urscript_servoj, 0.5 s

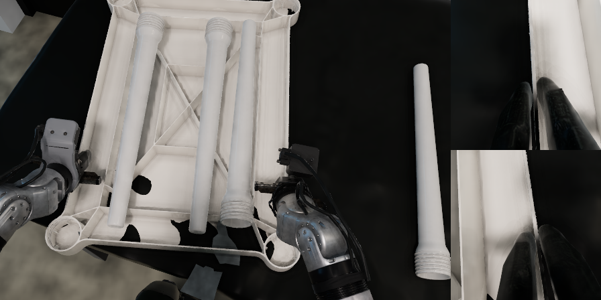R joints -40 -16 34 15 60 50 -32, 363 -47 26, 60 18 -78, 28 -96 0, 3. L joints 5 60 -2 -5 -73 38 28, 281 312 26, 65 20 -74, 28 -96 -2, 3. Camera 89 -38 714, 39 15 -91, 35 -94 0
servoj([-0.7039, -0.2764, 0.5923, 0.2654, 1.0415, 0.8709, -0.5590]) # right
rq_move(245) # right
servoj([0.0790, 1.0557, -0.0434, -0.0934, -1.2680, 0.6588, 0.4954]) # left
rq_move(244) # left

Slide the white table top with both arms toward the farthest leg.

servoj([-0.7165, -0.3373, 0.5249, 0.1797, 1.1221, 0.9745, -0.6023]) # right
rq_move(255) # right
servoj([0.0392, 1.0769, -0.0128, -0.1761, -1.3725, 0.7491, 0.6138]) # left
rq_move(255) # left
